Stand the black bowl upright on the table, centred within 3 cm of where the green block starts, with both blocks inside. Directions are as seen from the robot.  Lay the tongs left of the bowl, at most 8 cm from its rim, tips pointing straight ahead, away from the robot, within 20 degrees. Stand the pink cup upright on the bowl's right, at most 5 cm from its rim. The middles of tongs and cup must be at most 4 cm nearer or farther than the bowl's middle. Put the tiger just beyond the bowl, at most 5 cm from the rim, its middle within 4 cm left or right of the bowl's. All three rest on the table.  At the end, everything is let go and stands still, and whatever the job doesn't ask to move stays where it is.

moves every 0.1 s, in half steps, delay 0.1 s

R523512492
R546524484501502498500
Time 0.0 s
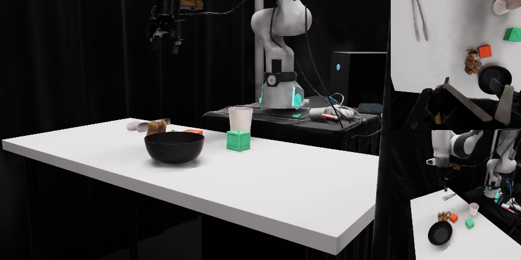C511 R474507603489599500576508436083e564400678

R569534476
R584538470499506498500
R589540471499506498500
R568524482498506499500
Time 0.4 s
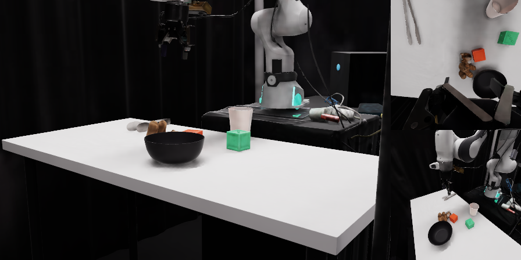C511 R484514599492600502576507435083e564400677

R566522486496506499500
R570520487496506501500
R582524484496508499500
R570516487496506499500
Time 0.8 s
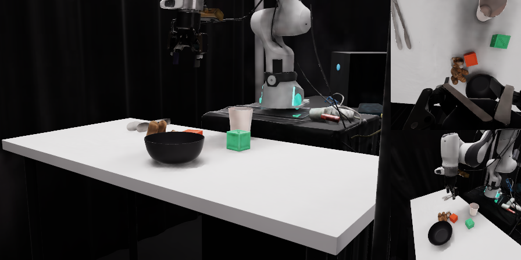C511 R493519596494600502575506434083e566400676

R575518486496506499500
R577518485496506499500
R586524483496508499500
R570516487496506499500
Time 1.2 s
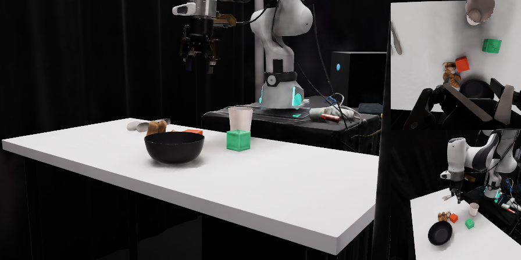C511 R504524593495600503573506432083e567399675

R572520487494506498500
R573524485494508498500
R582532484495508496500
R568524486495508496500
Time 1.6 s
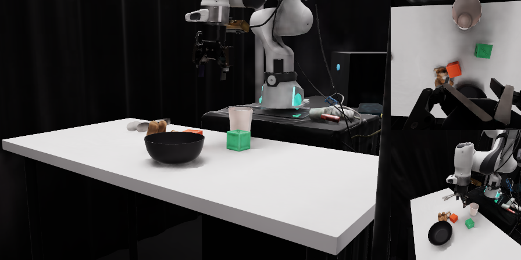C511 R512528591495600502573505431083e568399674

R566534486495508496500
R563544483495508496500
R568558480495508496500
R555548482497506495500
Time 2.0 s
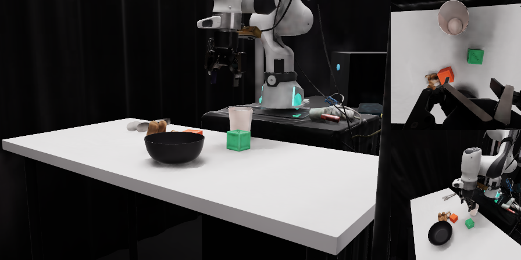C511 R522534589497600501571503430083e569400673

R546560484497508495500
R533562487497508495500
R527566487497508497500
R526562489497508497500
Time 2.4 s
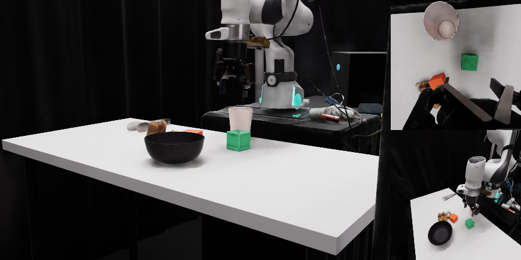C511 R528543588498600501570502428083e567402668

R522548490497506497500
R517538492
R512530495
R509524496
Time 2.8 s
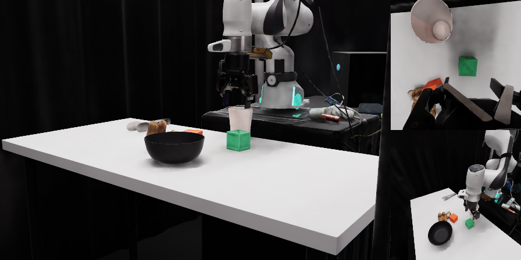C511 R530550587500600501569501427083e564404664

R507522496
R507522498
R507522498
R504522499
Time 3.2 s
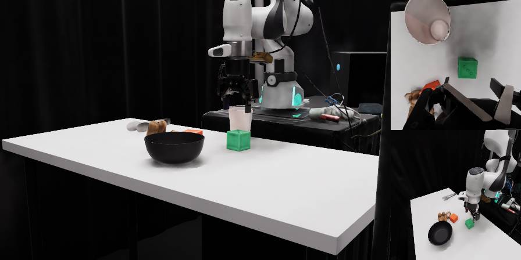C511 R530553587500600501568500427083e563405662

R504518499
R502512499
R502506499
hold
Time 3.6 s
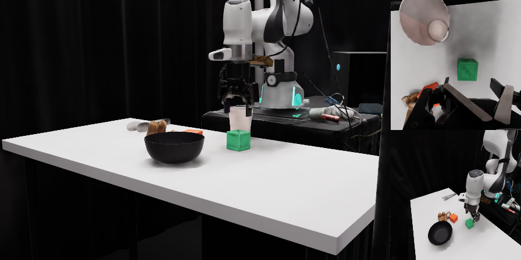C511 R531556587501600501568500427083e562406660

hold
hold
hold
hold
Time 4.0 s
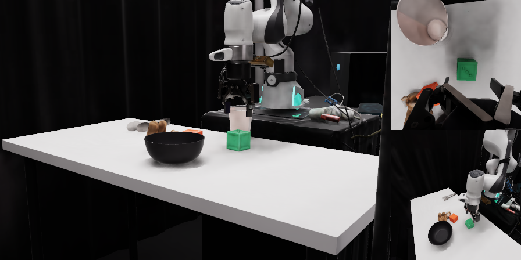C511 R531556587500600500568500426083e562406660

hold
hold
hold
hold
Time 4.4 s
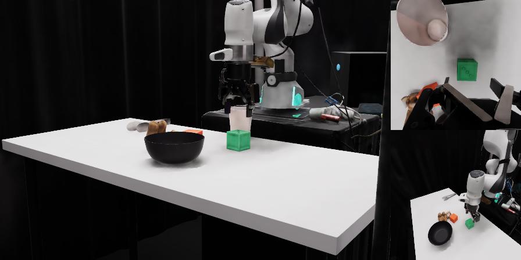C511 R531556587500600500568500426083e562406660

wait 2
R501518498
R502538494
R502564494
R502586494
R502592494
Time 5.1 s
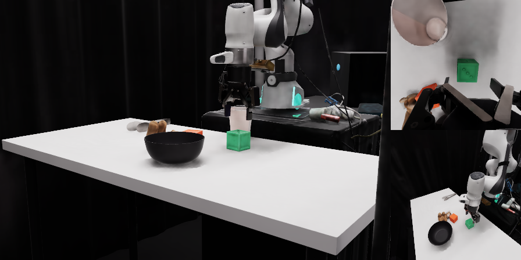C511 R531560587499600500568500427083e561408658

R500590494
R497570489
R494550486
R492532485
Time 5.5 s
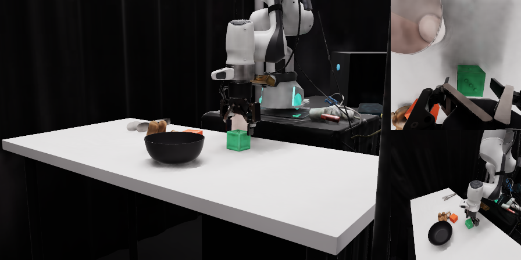C511 R532572588500600500568500427083e557413650

R492518485
R493510488500502500460
R495508490500502500460
R496508491500500500460
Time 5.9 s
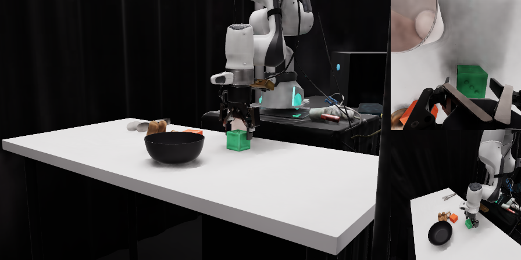C511 R532573587500600500568500426073e556415649

R496508491501500498460
R496508493501500498460
R496508493501500498460
R496508493501500498460
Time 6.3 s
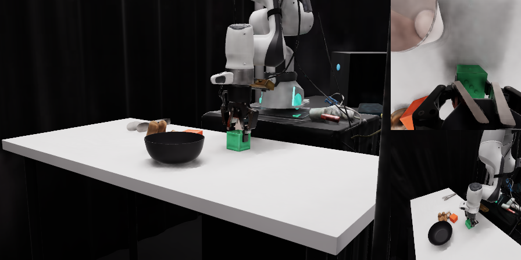C511 R532573587500600500568500426048e556415649

R496508493501500498460
R496508493
R496508493
R496508493
R496508493
R497492495
R497478495
R499456498
R502434501
R503438505
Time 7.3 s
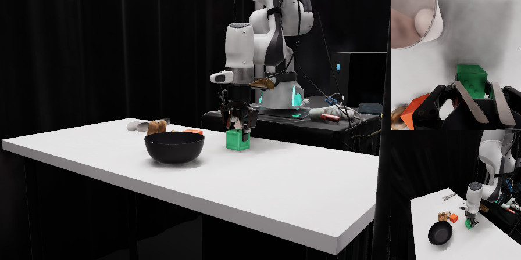C511 R531571586499600499568500426048e557414650

R506450508
R509468513
R510482517
R512490518504502495490
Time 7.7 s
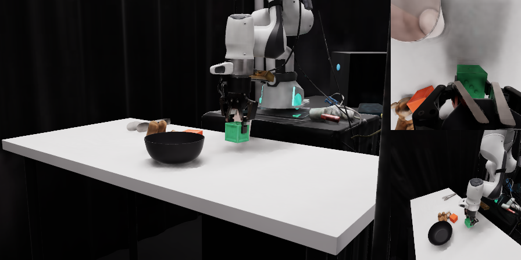C511 R531566586498600499568501427048e558411653

R509490513
R504490507
R501492502
R500494500
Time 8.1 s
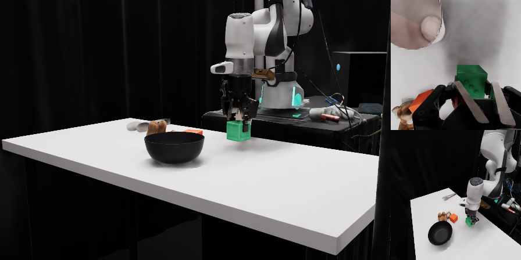C511 R532565587500600500567500426048e558410654

hold
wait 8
R493480494
R486456490
R465444476
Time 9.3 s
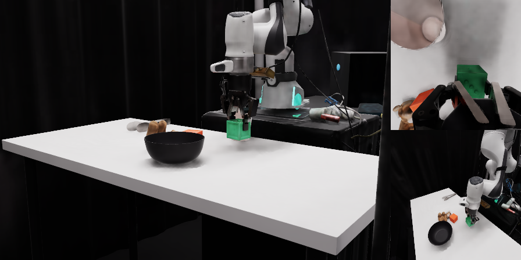C511 R532564587500600500567500426048e559409655

R445436461
R432442454
R421454448
R418468443
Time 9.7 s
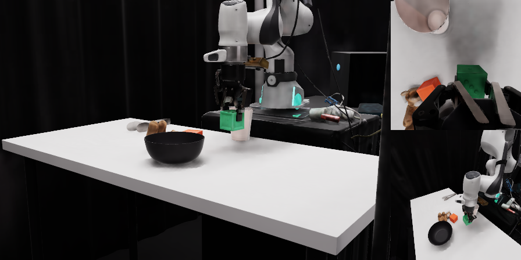C511 R524554582500600500568500426048e559408658

R419478441
R416488437
R413498434
R411504433
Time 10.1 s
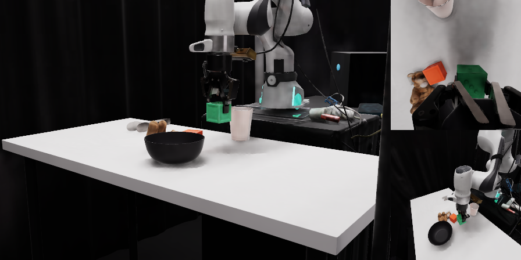C511 R514549577500600500568500426048e557409657

R407514432
R405520431
R403526431
R409546434
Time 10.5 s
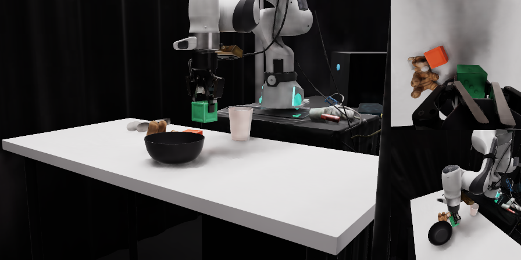C511 R502548567500600500568500426048e551415652

R416564438
R424574445
R440568456
R455566468
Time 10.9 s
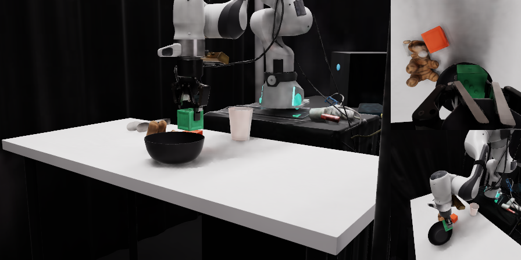C511 R493554561501600499568499426048e545423646

R469560479
R477554487
R480548490
R480544490
